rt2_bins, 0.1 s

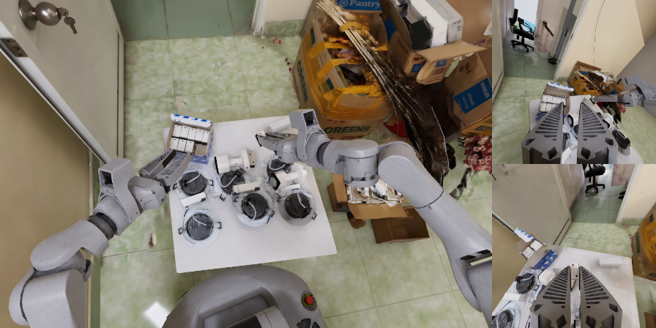R 639 -235 133, 63 23 -74, 11 -97 -21, 20. L 630 20 211, 54 -73 -41, -59 -68 43, 39. Base. Camera 328 39 917, 30 -22 -93, -36 -93 11

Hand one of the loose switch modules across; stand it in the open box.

0 121 137 136 152 127 128 233 118 127 131 108 138 130 169 128 128 128
